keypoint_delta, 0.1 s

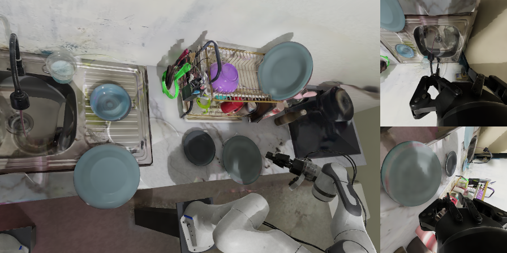R 905 908 222, -72 55 43, -55 -82 13, 32. L -264 704 163, -7 87 48, -99 -1 -13, 87. Camera 1100, 43 85 29, 89 -45 0

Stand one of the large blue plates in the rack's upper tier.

R536521494497499498494490496
